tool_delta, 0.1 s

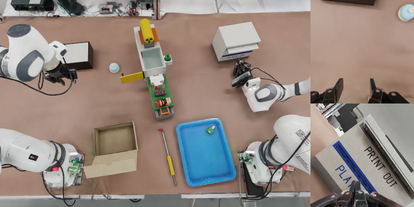R 508 988 662, -20 1 98, 55 -83 12, 1. L -431 801 415, 0 100 0, 97 0 22, 46. Camera 1053, -1 94 35, 100 1 0

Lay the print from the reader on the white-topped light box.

R514537453504513466525
